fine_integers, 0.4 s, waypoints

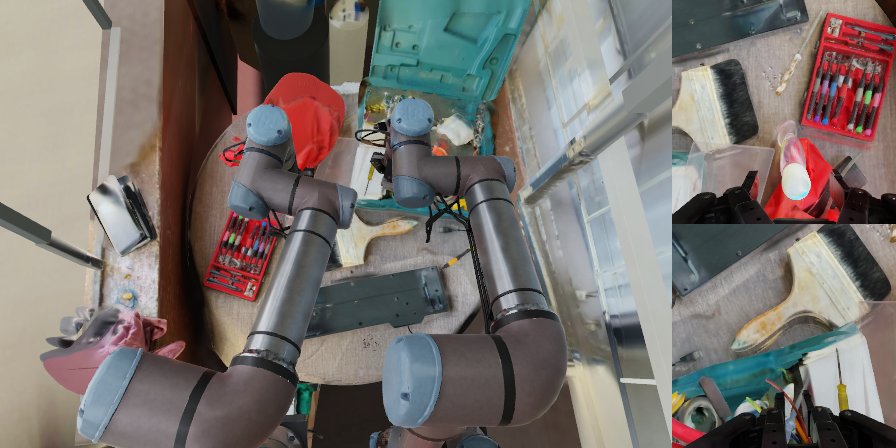R 633 -112 127, 0 -2 -100, 42 91 -1, 19. L 611 153 161, 0 0 -100, 12 99 0, 70. Camera 206 60 1223, 28 -2 -96, -5 -100 1
63297,-11241,12692,6692,30652,-254,1908,61104,15304,16078,1865,31344,-73,6999

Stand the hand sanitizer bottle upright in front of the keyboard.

50694,-21069,12857,11828,27715,-1264,2468,61053,15320,12831,2269,31346,-33,7044
